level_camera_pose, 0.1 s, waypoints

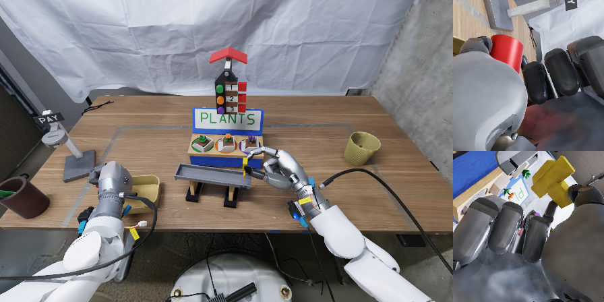R 53 436 366, -95 26 17, -17 1 -99, 19, tips -67 -151 218, -67 -179 219, -31 -144 124, -10 -148 122, 4 -150 110. L -374 513 364, -85 37 37, 20 -42 88, 44, tips -55 135 228, -54 191 229, -23 143 133, -4 147 129, 10 155 118. Camera 612, -1 73 69, 100 1 0
R513609342405526517483501401019t500500500i500500500m500500500r500500500l500500500 L407628341415537537520458588044t500500500i500500500m500500500r500500500l500500500

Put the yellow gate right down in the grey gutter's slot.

R513614341405525516483500401000 L408628341412526539526459587000i500499500
